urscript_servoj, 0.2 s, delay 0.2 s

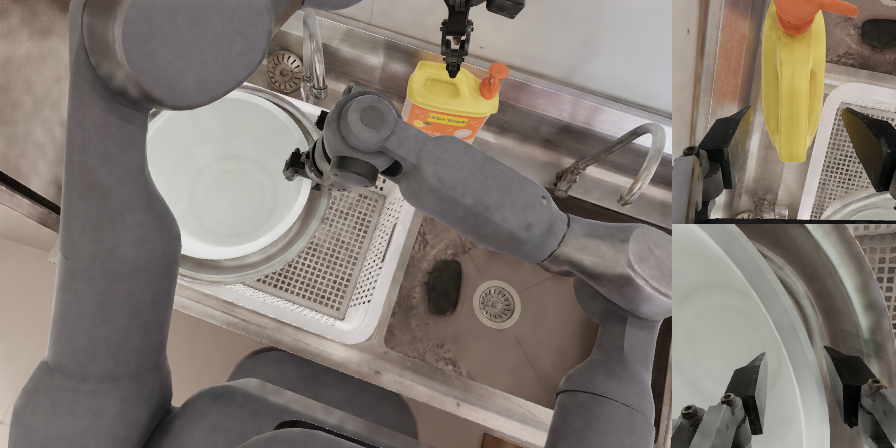R joints 17 80 -51 92 164 -14 77, 407 188 307, 5 33 -94, 11 -94 -33, 40. L joints -62 -88 107 -49 -75 33 72, 622 11 473, 4 -21 -98, -99 -17 0, 60. Camera 134 51 1078, 28 6 -96, 34 -94 3
servoj([0.3049, 1.3936, -0.8870, 1.6076, 2.8610, -0.2477, 1.3463]) # right
rq_move(140) # right
servoj([-1.0885, -1.5283, 1.8757, -0.8551, -1.3011, 0.5686, 1.2551]) # left
rq_move(80) # left

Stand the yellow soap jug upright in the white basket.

servoj([0.3194, 1.3775, -0.8788, 1.6239, 2.8836, -0.2490, 1.3644]) # right
rq_move(138) # right
servoj([-1.0553, -1.5311, 1.8724, -0.8696, -1.3110, 0.5677, 1.2048]) # left
rq_move(83) # left
